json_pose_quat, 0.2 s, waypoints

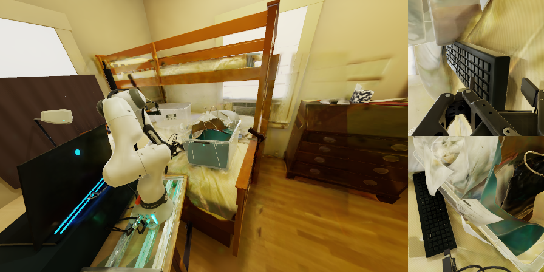R 580 1 37, 67 -63 -39, -29 26 -92, 65. Camera -380 -303 661, 88 7 -46, 3 -100 -8
{"arm": {"position": [0.580, 0.001, 0.037], "rotation": [0.219, -0.334, 0.764, -0.507], "gripper": 0.065}}

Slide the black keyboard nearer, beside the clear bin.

{"arm": {"position": [0.587, -0.006, 0.031], "rotation": [0.218, -0.333, 0.765, -0.506]}}
